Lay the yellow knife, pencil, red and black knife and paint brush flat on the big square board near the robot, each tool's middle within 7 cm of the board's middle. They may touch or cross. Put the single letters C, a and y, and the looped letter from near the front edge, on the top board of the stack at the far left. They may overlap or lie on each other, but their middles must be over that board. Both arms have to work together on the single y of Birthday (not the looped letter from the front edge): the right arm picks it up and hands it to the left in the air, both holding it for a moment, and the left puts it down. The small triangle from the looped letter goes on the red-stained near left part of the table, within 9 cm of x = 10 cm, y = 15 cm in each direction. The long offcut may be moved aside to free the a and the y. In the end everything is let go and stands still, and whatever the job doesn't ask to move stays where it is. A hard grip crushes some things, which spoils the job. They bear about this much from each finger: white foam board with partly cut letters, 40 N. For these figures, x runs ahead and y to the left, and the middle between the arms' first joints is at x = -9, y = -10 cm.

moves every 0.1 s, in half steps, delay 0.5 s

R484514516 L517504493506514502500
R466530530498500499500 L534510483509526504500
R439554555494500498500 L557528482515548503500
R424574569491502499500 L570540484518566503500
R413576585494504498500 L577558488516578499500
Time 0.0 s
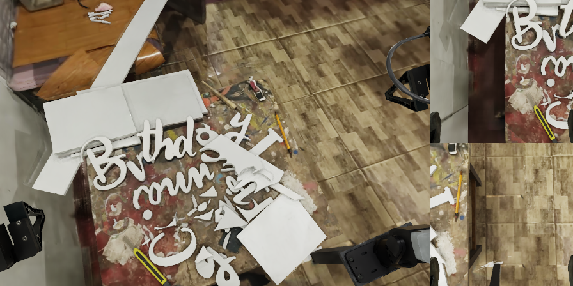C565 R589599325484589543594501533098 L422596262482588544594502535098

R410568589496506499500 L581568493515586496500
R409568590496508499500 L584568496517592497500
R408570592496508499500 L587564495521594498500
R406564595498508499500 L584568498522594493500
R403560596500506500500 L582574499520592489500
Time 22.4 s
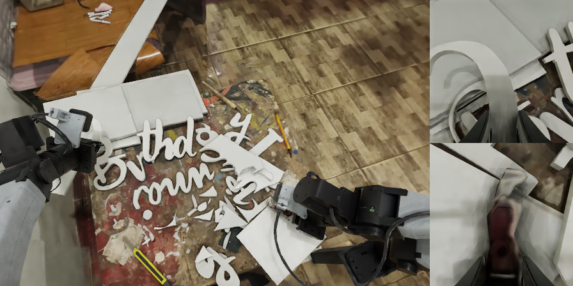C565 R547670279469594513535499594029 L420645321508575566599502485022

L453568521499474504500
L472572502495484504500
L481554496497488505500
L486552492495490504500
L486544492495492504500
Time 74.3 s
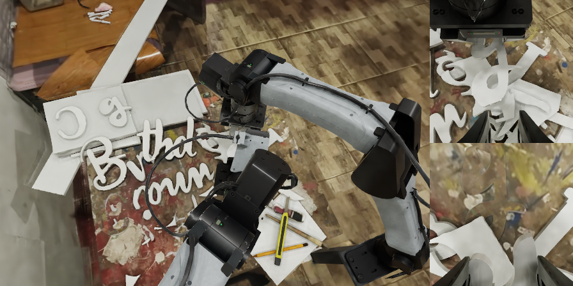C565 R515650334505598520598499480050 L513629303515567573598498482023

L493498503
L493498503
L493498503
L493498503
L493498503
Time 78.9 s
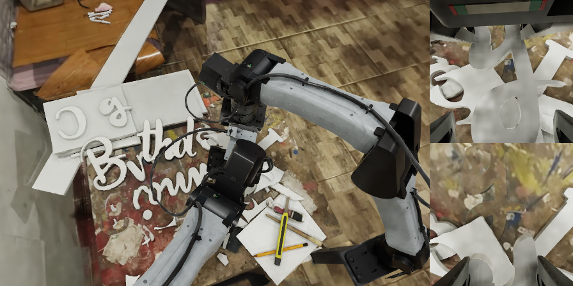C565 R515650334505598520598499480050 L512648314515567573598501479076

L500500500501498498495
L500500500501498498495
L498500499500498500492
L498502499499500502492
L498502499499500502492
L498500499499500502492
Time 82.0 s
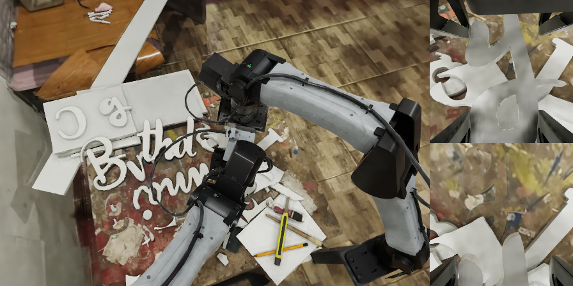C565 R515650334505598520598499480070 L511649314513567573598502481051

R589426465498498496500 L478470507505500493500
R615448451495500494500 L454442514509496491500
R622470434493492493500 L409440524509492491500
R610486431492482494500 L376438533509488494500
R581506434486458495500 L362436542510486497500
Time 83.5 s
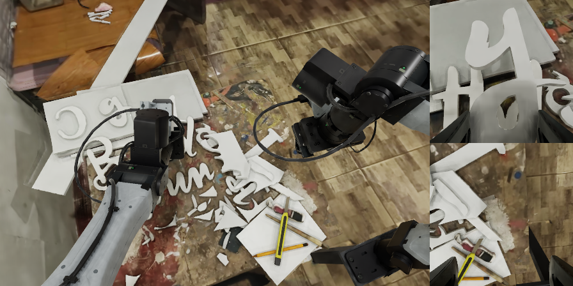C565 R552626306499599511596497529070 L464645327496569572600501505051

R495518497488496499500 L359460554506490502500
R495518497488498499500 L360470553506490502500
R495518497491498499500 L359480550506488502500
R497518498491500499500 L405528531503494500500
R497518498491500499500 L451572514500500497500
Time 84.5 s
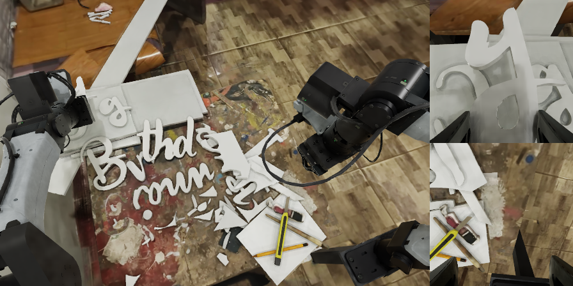C565 R554630301500600504586498551070 L406644343478571567595502530051

R496514499491500499500 L500524497
R497510500494500498500 L500514497
R498506499 L498510499
L498508499
L498508499
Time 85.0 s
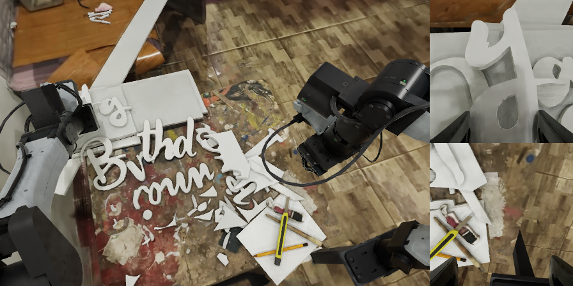C565 R554630301500600504586498551070 L406654344479572567596501529051

L498508499
L498508499
L498508499
L498508499
L498510499
L497508498
L497506498
L497504498
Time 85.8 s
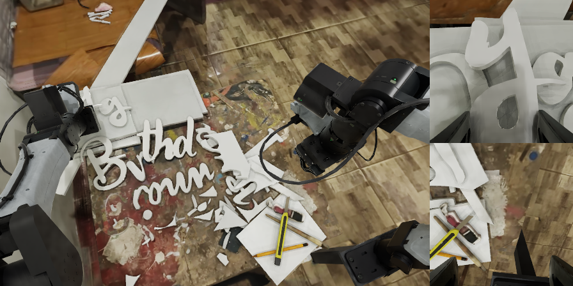C565 R554632301501600501586499551070 L406656343479572566596501529051

L497502498
L497502498
hold
L496502499
L497502498
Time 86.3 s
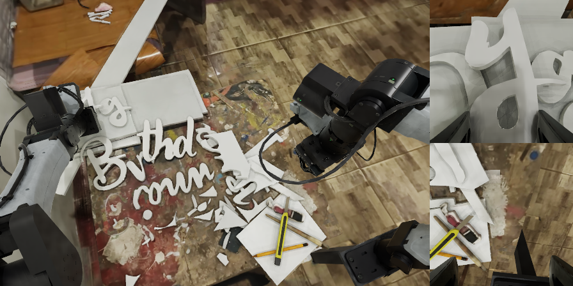C565 R554632301501600501586499551070 L406657343481572567596500527051

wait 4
R472496515504504505511 L497504500
R443492528507506507511 L497510500
R406498544510512510505 L500516500
R379500554512518514500 L501522498
R364508554514522512500 L501518498
R359512554512526511500 L500510500
R357516553512528511500
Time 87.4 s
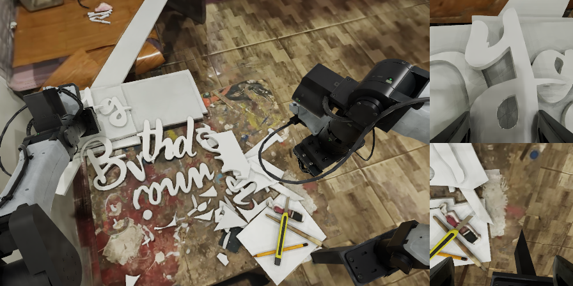C565 R553633302502600500586499551078 L406657343481572567596500528051

R357520553514532512500
R391546536511524508500
R423572519509518501500
R459562503506510499500
R475548497506506499500
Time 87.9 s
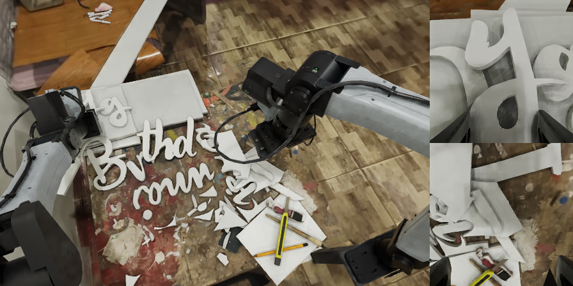C565 R530638312498600503590500543080 L406659343481572567596500528051

R489524495504504498500
R491510496
R491504496
R491502496
R491502496
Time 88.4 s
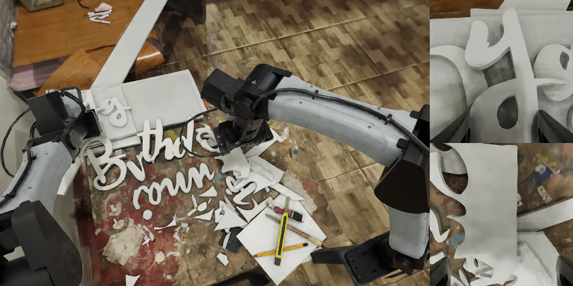C565 R513651318496600505594502533080 L406660343481572566596500528051

R491502496
R491502496
R491502496
R491502496
R493502500
R495500504
R497498505
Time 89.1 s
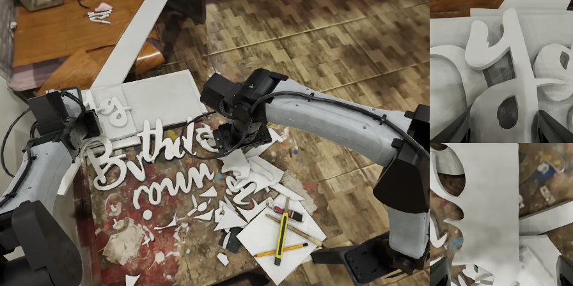C565 R513653318497600505595501532080 L406660343481572566596500528051

R495496504
R495496504
R495496504
R495496504
R495496504
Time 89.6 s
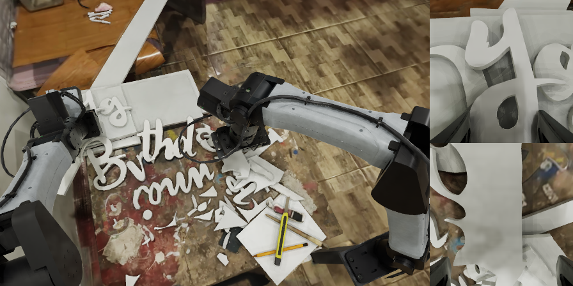C565 R513654317498600506595500532080 L406660343481572566596500528051

R495496504
R495496504
R495496504
R496496502
R496496502
R496496502
R497496500
R497496500
R491512499502498504500 L500498500502500501514
R486528495504494505500 L500498500502500501511
R495542489502494501500 L499456502508500503506
R506546485498494499500 L499414502514500505500
R508540489 L497378510520500509500
R510536490 L493344520526500511500
R509532491 L494342515523500509500
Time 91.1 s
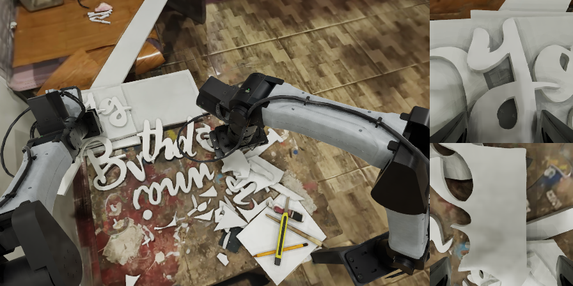C565 R511654318495600509595502532080 L406659344481572567596500528059

R509532491 L499358504515500506500
R509526491496496495500 L506444487496500499500
R510518490496496495500 L508516479485500494500
R509512491 L508524481486500495500
R509506491 L504514491494500498500
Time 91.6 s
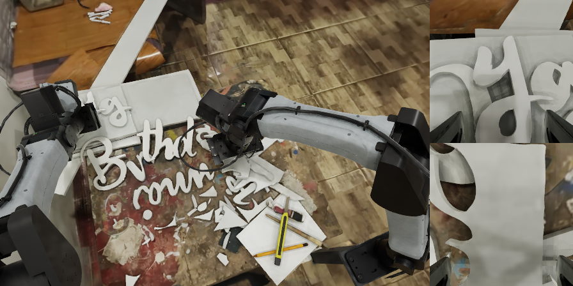C565 R509662317493599510594503533080 L405651346479568571596501527062

R509506491 L503508495
R509506491 L502506497
R507506493 L502506497
R507506493 L502506497
R505502493 L502506497
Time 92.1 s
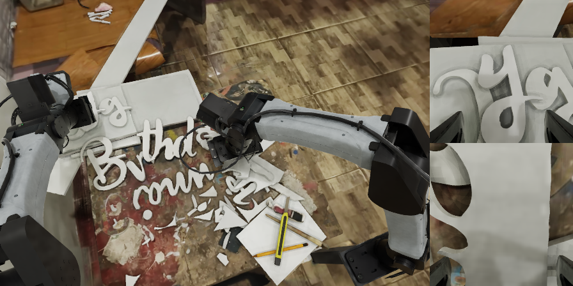C565 R509665317494599510594503533080 L406646344480571568596501527062

R505502493 L502506497
R505502493 L502506497
R505502493 L502506497
R505504493 L502506497
R503502495 L502506497
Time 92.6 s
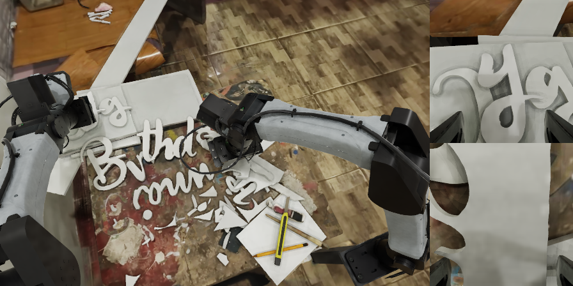C565 R510666317494599509594502533080 L406646344480571568596501527062

L502504497
L502504497
L502504497
L502504497
L502504497
L501504498
L501504498
L501504498
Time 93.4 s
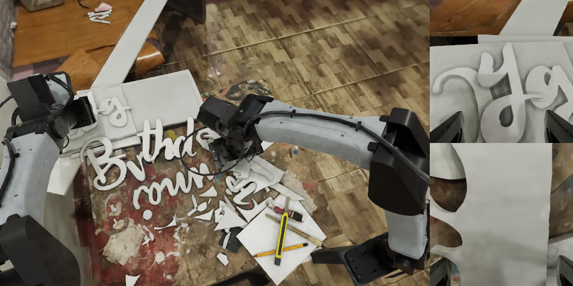C565 R510666316495599509594502534080 L406646344480571568596501527062

L501504498
L501504498
L501504498
L501504498
L501504498
R500496500500502500495 L501504498
R500496500500502500495 L501504498
R500496500500502500494 L501504498
R500496500500500500494 L501504498
R500496500500500500494 L501504498
R499496502502502501494 L501504498
R499496502502502501494 L501504498
R499496502502500501494
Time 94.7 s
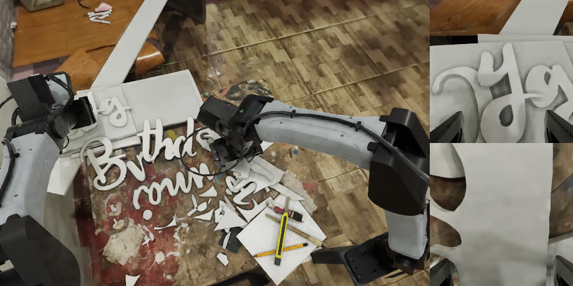C565 R510666316495600508594502534075 L406646344480571567596501527062

R499496502502500501494
R499496502502500501494
R499496502502502501495
R499496502502502501495
R499496502502500501507
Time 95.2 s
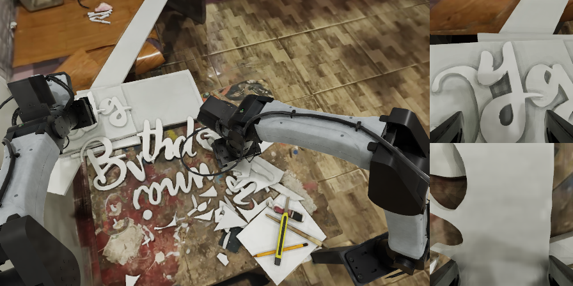C565 R511666316495600508594502534064 L406647343481572567596501527062

hold
R495470504504500508500
R491442506508502513500
R474404516514500522500
R460372526518500527500
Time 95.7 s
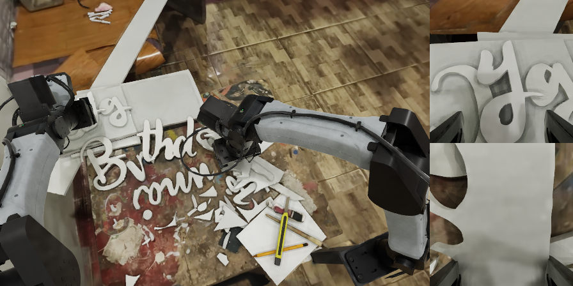C565 R511666316495600508594502534063 L406647343481572567596501527062

R483402549512510514500
R509442570509520501500
R540480607511532495500
R557506645516546494500
R565526661521554495500
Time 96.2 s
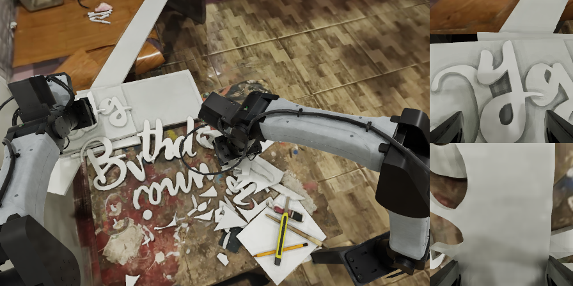C565 R510661317492599510594504534063 L406647343481572567596501527062

R562532659525554496500
R545558613518538495500
R536584567509524491500
R528584530501514491500
R526582511497510490500
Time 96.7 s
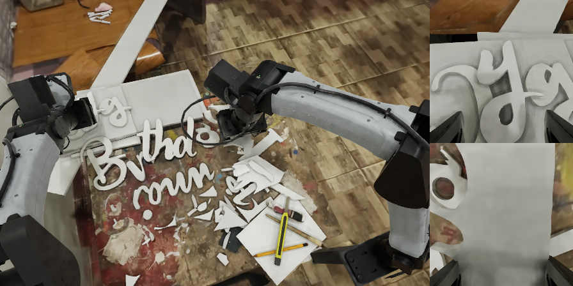C565 R513652331492598517597504522063 L406647343481572567596501527062

R520564509499508492500
R518552513501508496500
R517540514501508496500
R519532511499508494500
R518524513499508494500
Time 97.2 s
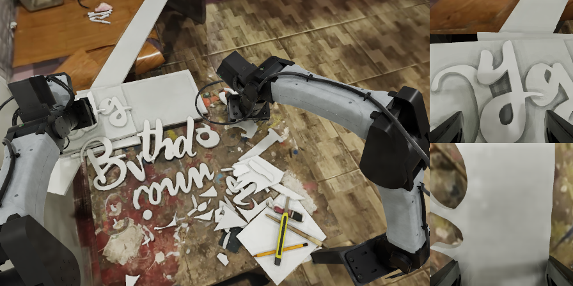C565 R519663347496597526600502506063 L406647343481572567596501527062

R518522513501508496500
R518522513501508496500
R518522513499508494500
R515518513501508496500
R515518513501508496500
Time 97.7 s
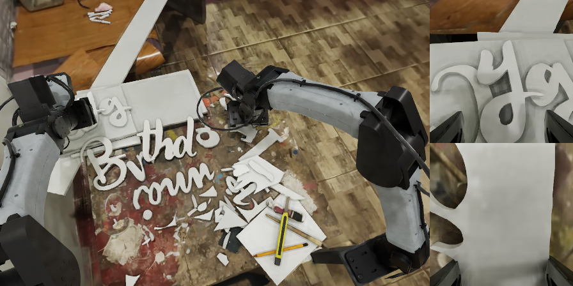C565 R519669346497597525600502506063 L406647343481572567596501527062

R515518513501508496500
R515518513501508496500
R515518513501508496500
R515518513501508496500
R515516513501508496500
R511510512502506497500
R506502509
R500498507
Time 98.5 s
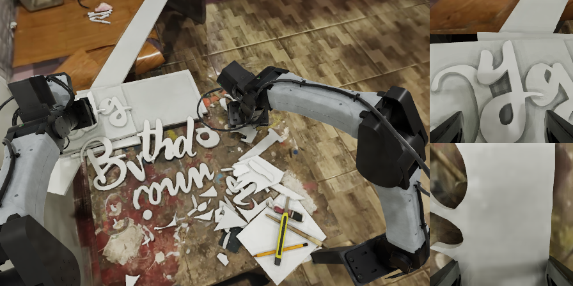C565 R520669346497597525600502505063 L406647343481572567596501527062

R499498504
R499498504
R499498504
R499498504
hold
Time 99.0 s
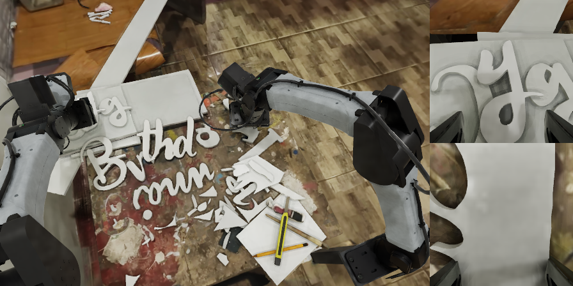C565 R522672347500597525600499502063 L406647343481572567596501527062

R499498504
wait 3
R499498502499500502518 L500500500500500500513
R499498502499500502518 L500498500500500500513
R497498500499500502511 L500498500500500500507
hold
R496498499
R496498499
R490466503505498506500
R486434510511498512500
